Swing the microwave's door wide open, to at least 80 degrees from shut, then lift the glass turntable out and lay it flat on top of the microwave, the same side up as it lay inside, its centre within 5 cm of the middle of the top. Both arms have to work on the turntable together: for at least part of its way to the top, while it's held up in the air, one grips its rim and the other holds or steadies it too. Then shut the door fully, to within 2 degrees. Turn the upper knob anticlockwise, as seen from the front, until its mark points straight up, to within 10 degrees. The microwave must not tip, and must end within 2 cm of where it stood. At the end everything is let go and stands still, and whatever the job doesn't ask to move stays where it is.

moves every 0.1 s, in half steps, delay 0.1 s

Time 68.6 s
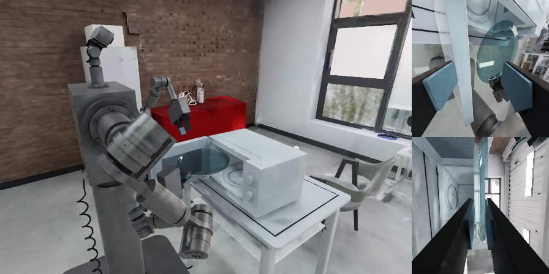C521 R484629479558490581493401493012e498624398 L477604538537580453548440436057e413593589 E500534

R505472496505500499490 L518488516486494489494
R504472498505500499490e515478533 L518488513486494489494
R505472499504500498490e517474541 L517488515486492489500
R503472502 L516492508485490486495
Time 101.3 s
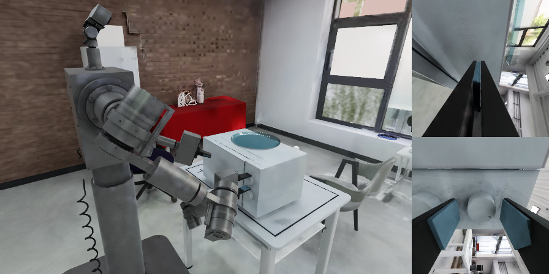C521 R548635469585499552498400500052e515599390 L508625511594535506535406500000e385623529 E500534

R503498502 L496496500
R503500502 L496498500
R505500503 L497498498
R505498503 L497498498
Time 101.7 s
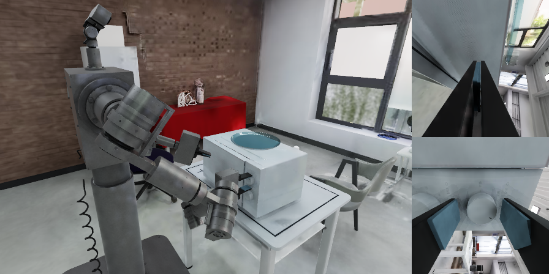C521 R548635469585499552498400500052e515599390 L507625511594535506535406501000e384623528 E500534

hold
hold
hold
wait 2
R500498500500500500477
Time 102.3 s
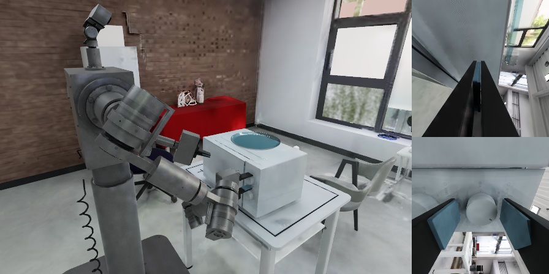C521 R549635470585499552498400500052e515599390 L507624510594534506534406501000e384623528 E500534

R500498500500500500477
R499498502500500500490
R500500500499500502493
R500500500500500500493
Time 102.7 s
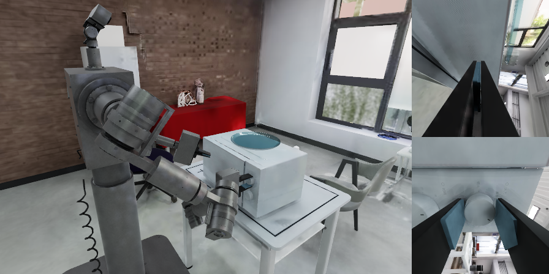C521 R549635470586499552498400500037e515599390 L507624510594534505534406501000e384623528 E500534

R500500500500500500493
hold
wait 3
R500498500479500488490
R500498500459500475490
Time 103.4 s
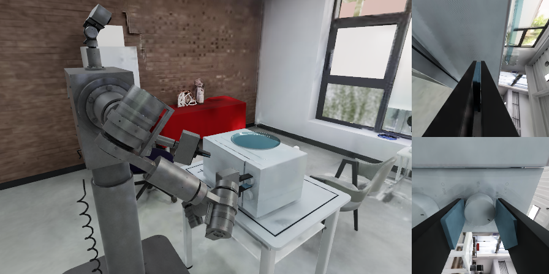C521 R549635470586499552497400503037e515599390 L507624510594534505534406501000e384623528 E500534

R499498502454500472490
R500498500452500471490
R500498500454500472490
R502498501454500472490
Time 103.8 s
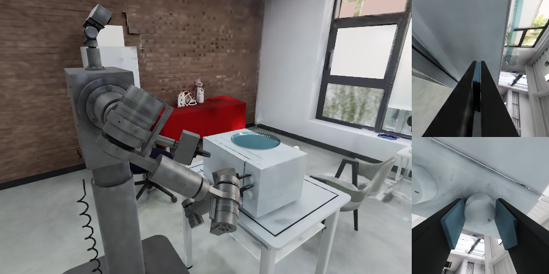C521 R549634470586499552476410537037e516596393 L507624510594534505534406501000e384623528 E500534

R501498503474500484490e509480524
Re507486516
hold
hold
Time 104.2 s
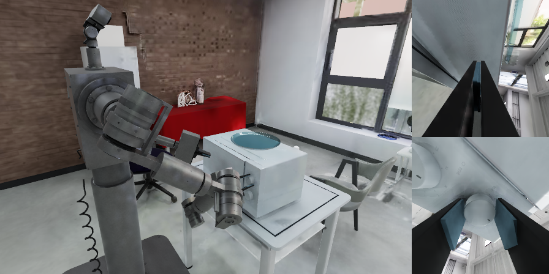C521 R549634470586499551468420551037e517594397 L507624510594534505534406501000e384623528 E500534

hold
R500498500500500500514
R500498500500500500505
hold
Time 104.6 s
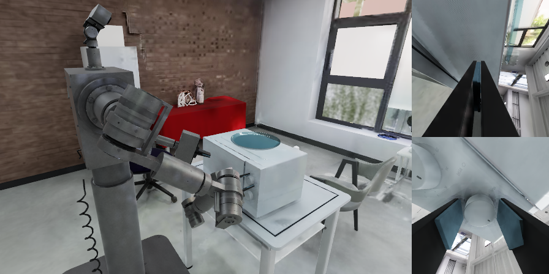C521 R549635470586499552468420551044e517594397 L507624510594534505534406501000e384623528 E500534

hold
hold
hold
hold
R500500500500500500511
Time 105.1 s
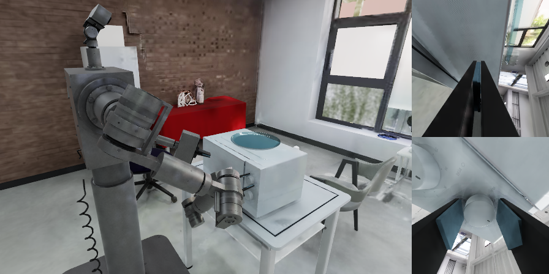C521 R549635470586499552468420551042e517594397 L507624510594534505534406501000e384623528 E500534

R500500500500500500511
hold
hold
hold
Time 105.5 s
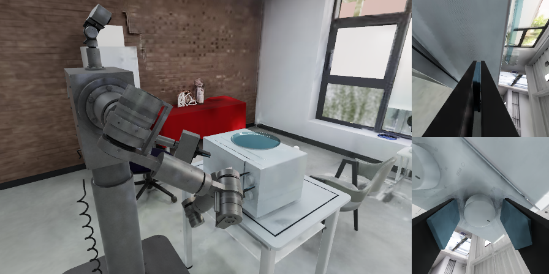C521 R549635470586499552468420551053e517594397 L507624510594534505534406501000e384623528 E500534

hold
R490498494
R479498488
R479498485
R481500489e504486524
R486500492e505480534
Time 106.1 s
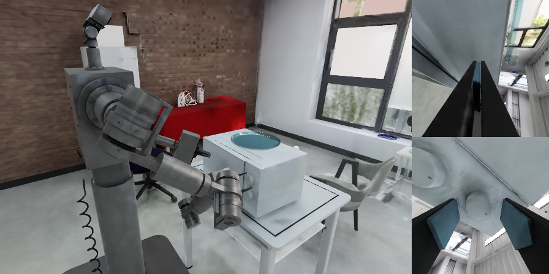C521 R545635468586499551469420551053e517595397 L507624510594534505534406501000e384623528 E500534

R488486497
R485478493
R485478491
R486478492e509474527
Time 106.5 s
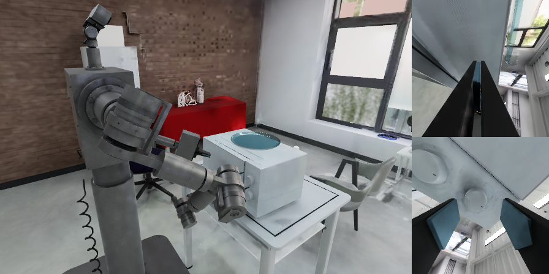C521 R542632466586499552468420551053e518592401 L507624510594534505534406501000e384623528 E500534

R486478492e510470534
R483474497
R489480495
R495492497
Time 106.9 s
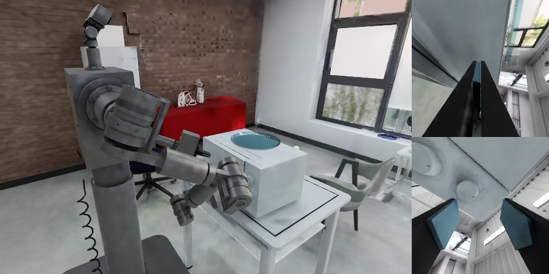C521 R539627464586499552468420551053e519588404 L507624510594534505534406501000e384623528 E500534

Re502490513
Re502490513
hold
hold
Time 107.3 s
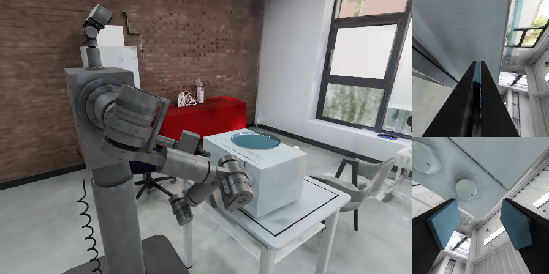C521 R539627464586499552468420551053e519587406 L507624510594534505534406501000e384623528 E500534

hold
hold
hold
hold
